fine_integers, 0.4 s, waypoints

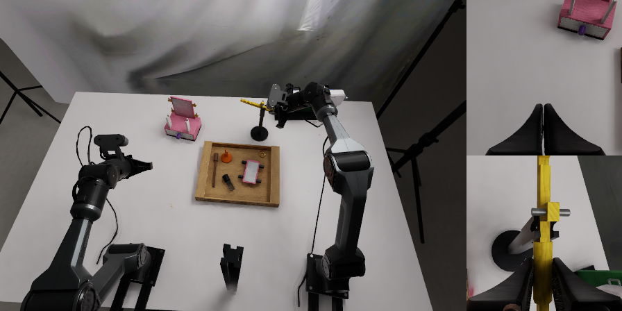R 532 -123 171, 38 46 -80, 93 -22 31, 15. L 255 324 227, 62 6 -78, 10 -100 -1, 0. Camera -119 -6 930, 51 2 -86, 5 -100 0
53247,-12316,17085,-21771,-18915,-9419,1501,25518,32436,22718,-29252,-1376,-10307,0

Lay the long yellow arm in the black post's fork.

53155,-12726,16133,-21872,-18815,-8900,0,25517,32447,22707,-29247,-1389,-10297,0
